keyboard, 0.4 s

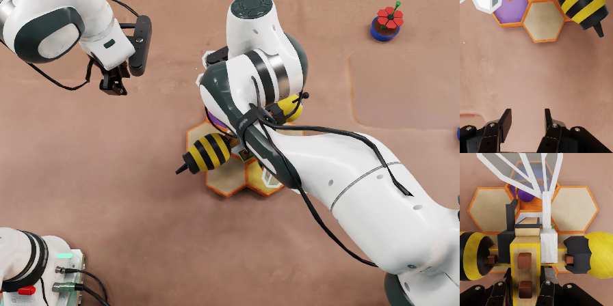R 36 827 416, 3 100 -5, 85 0 52, 32. L -262 753 465, 0 100 0, -7 0 -100, 45. Camera 1042, -1 93 36, 100 2 0

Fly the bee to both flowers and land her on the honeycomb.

R> f14 x32
